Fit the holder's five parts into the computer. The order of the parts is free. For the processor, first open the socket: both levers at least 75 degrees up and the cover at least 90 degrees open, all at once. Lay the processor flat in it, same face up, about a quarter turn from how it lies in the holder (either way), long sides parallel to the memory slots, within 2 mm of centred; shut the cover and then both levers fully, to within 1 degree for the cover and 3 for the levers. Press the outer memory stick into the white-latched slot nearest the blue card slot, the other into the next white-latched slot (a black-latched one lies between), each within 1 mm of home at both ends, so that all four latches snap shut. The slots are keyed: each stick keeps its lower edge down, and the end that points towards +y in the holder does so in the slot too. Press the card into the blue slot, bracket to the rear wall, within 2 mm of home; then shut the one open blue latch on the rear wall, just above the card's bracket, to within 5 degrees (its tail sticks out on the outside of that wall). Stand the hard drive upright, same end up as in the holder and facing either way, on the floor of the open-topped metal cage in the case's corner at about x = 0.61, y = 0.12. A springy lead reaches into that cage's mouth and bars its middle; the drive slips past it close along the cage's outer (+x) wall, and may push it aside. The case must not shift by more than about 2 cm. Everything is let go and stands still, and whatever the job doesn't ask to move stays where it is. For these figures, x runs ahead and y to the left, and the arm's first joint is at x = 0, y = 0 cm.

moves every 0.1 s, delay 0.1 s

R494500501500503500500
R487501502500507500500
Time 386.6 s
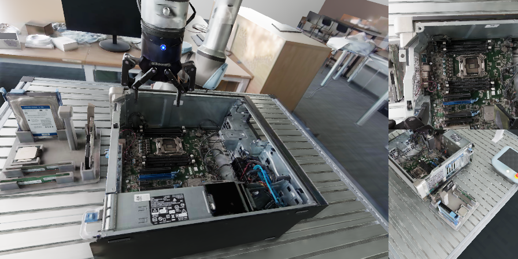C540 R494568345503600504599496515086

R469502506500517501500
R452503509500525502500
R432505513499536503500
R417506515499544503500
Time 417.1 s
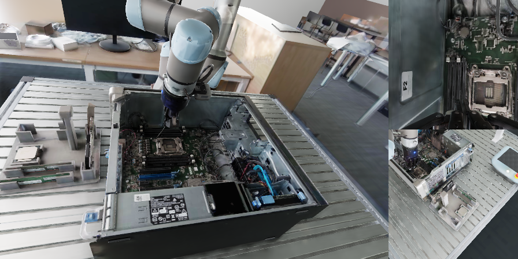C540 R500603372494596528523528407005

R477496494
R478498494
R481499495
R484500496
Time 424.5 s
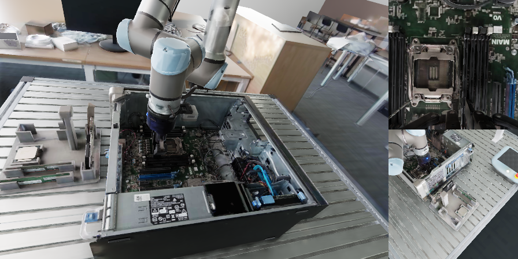C540 R497616350500600500523500403014

R500500500500500500486
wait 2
R500498500
R500496500
R502490500
R503485501
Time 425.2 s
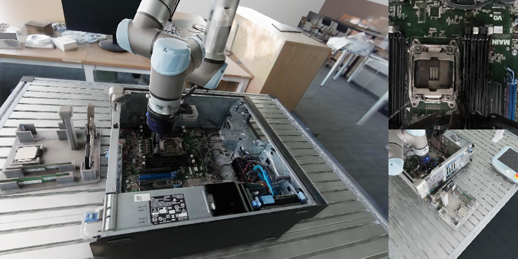C540 R497616350500600500523500403003

R505481501
R506479502
R509477502
R511476503
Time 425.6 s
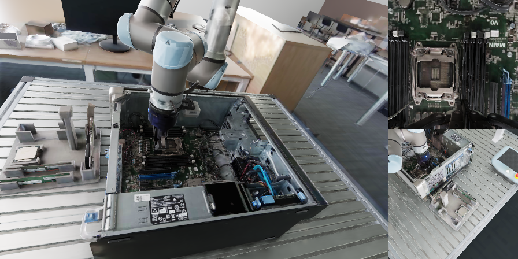C540 R498612350500600500523500403003

R513476503
R515476504
R517477504
R519478505
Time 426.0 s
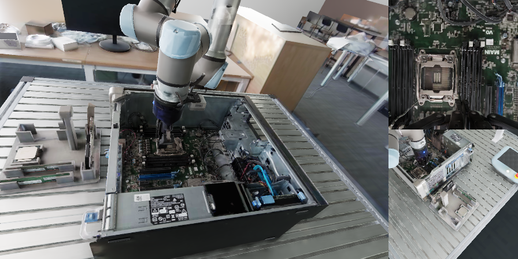C540 R501607351499600500523500403004

R521480505
R522481505
R523483506
R524485506
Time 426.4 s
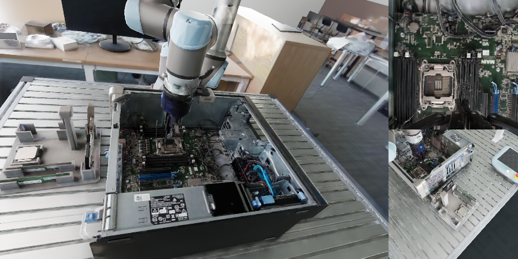C540 R506601352499600500523500403004

R524487506
R524490506
R524492506
R524493506
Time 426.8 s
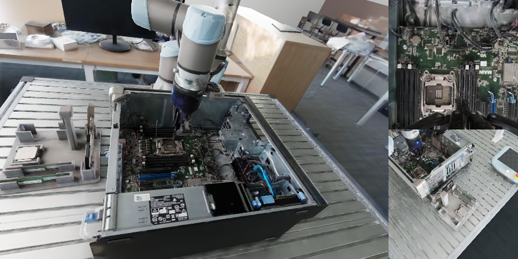C540 R511599354499600500523500403004

R520495505
R517496504
R511497503
R507498502
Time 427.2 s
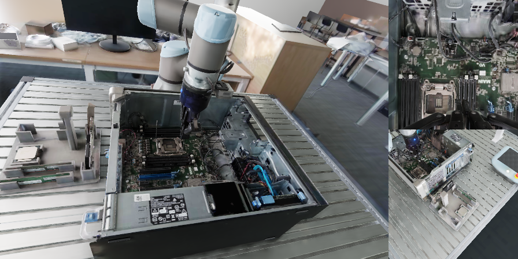C540 R516598355500600500523500403003

R504499501
R502499500
hold
hold
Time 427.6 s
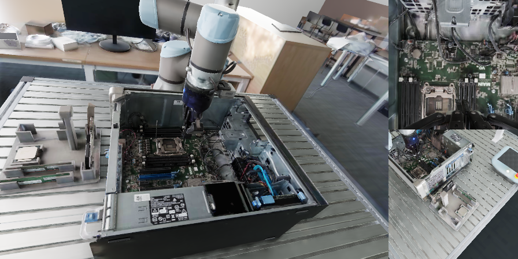C540 R517598355500600500523500403003

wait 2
R501499500500500500514
R501499500500500500510
R501499500500500500510
R501499500500500500510
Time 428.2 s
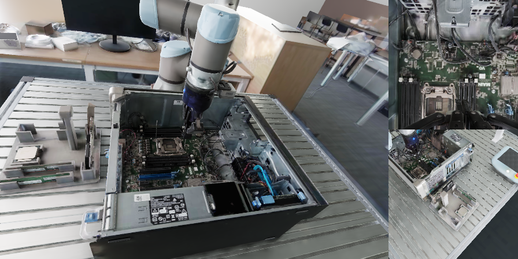C540 R517598355500600500523500403012

R500492500
R500484500
R490477504
R481472508
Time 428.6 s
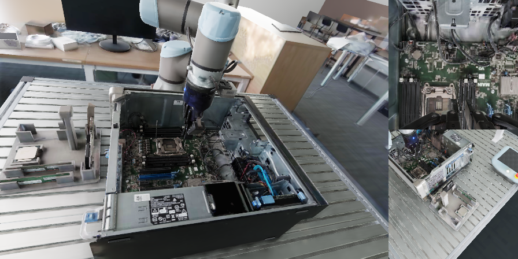C540 R517596355500600500523500403013

R464480516500500500540
R449489522500500500540
R453512521500500500540
R461534519500500500540
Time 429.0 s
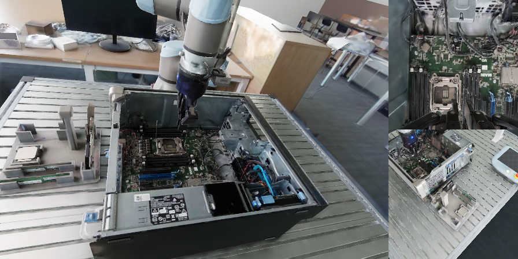C540 R508591358500600500523500403026

R475552513500500500540
R485563508500500500528
R492562505500500500515
R496558503500500500515
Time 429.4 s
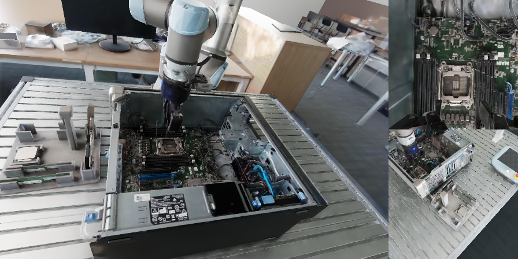C540 R502603361500600500523500403063

R498548502500500500505
R499540502
R499530502
R499523501
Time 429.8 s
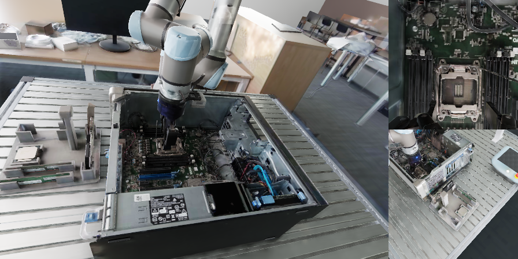C540 R502614361500600500523500403068

R499516501
R499511501
R499507501
R499504501
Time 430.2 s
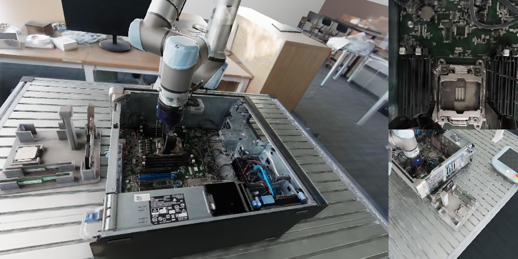C540 R502618361500600500523500403068

R499502501501500500477
R500502501501500500477
R500501501500500500477
hold
